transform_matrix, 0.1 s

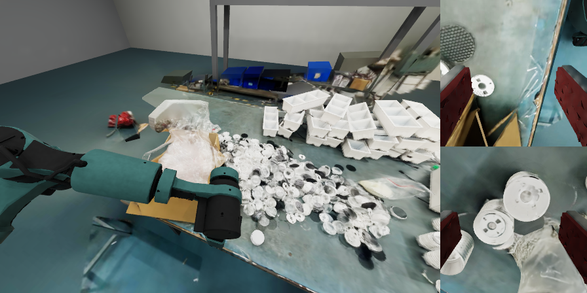R 488 -705 138, 0 0 -100, 36 -93 0, 56. L 532 -5 100, 2 1 -100, -97 25 -2, 45. Base. Camera 389 -1 601, 70 0 -72, 0 -100 0
right matrix: 0.931 0.364 -0.001 0.488 0.364 -0.931 0.002 -0.705 -0.001 -0.002 -1.000 0.138; gripper: 0.056
left matrix: -0.254 -0.967 0.022 0.532 -0.967 0.254 0.011 -0.005 -0.016 -0.018 -1.000 0.100; gripper: 0.045
base: 0.000 0.000 0.000

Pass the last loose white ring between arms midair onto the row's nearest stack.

right matrix: 0.931 0.365 -0.001 0.488 0.365 -0.931 0.002 -0.705 -0.001 -0.002 -1.000 0.138
left matrix: -0.359 -0.933 0.016 0.530 -0.933 0.359 0.025 0.002 -0.029 -0.006 -1.000 0.103; gripper: 0.044
